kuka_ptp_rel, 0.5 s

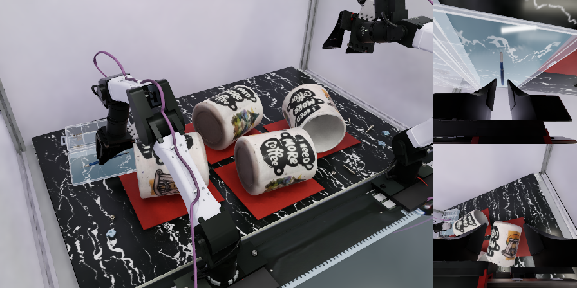R joints -5 57 57 -22 -3 21, 330 -313 290, 93 -4 -37, -17 -93 -32, 86. L joints 3 146 130 -67 -11 96, 518 403 32, 11 18 -98, -99 5 -10, 25. Camera -424 576 752, 69 -41 -60, -52 -85 0

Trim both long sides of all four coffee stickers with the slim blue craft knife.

L: PTP_REL {A1 0.03, A2 -0.06, A3 -1.14, A4 1.16, A5 0.09, A6 0.09}
L: GRIP(0.0)
